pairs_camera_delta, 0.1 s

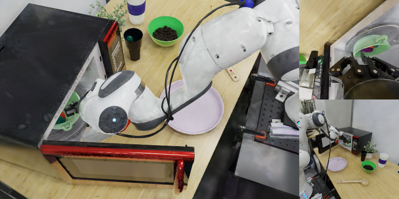R -236 8 996, -44 -11 89, -85 35 -38, 34. Camera 972, 0 -54 -84

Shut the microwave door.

position x=+68 y=-25 z=-37 rotation rx=+0.1 ry=+0.2 rz=+0.9 grip=+1
